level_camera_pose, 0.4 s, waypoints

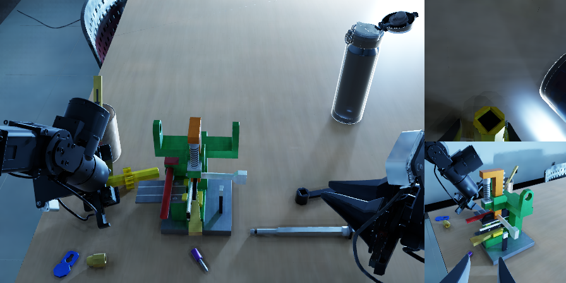R 153 405 370, -83 12 55, 56 5 83, 20. L -183 579 551, 10 84 53, -24 -50 83, 33. Camera 600, 0 65 76, 100 0 0
R538601343417512555556505583020 L454645388510584553476450583033

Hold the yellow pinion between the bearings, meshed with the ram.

R538601343417512555556505583021 L454644389510584554475450583000
